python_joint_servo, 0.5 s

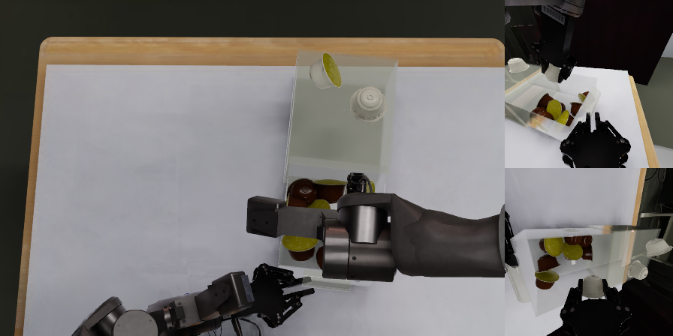R joints 80 33 -124 -109 67 61 -29, 386 -142 124, 45 -10 -89, 89 -7 46, 39. L joints 3 26 49 -79 -7 -18 -26, 266 -73 74, 26 -93 -26, -96 -27 0, 9. Camera 98 4 1235, 29 0 -96, 0 -100 0
right.servo_j([1.400, 0.568, -2.166, -1.901, 1.175, 1.073, -0.505])
right.gripper.move(0.039)
left.servo_j([0.048, 0.446, 0.863, -1.380, -0.122, -0.320, -0.461])
left.gripper.move(0.009)

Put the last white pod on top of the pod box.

right.servo_j([1.505, 0.577, -2.171, -1.970, 1.260, 1.093, -0.520])
right.gripper.move(0.000)
left.gripper.move(0.000)
